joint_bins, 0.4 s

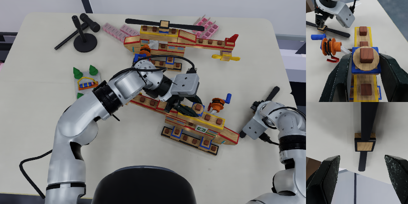R joints -45 -68 32 31 -63 -42 49, 328 -369 53, 35 -34 -87, 67 75 -2, 55. L joints -94 25 -67 32 -56 18 -65, 277 -117 193, -31 -81 -51, -93 36 0, 31. Camera 63 -5 700, 42 1 -91, 1 -100 0

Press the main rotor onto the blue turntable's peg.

128 128 128 128 128 128 128 174 133 129 126 124 129 126 133 0
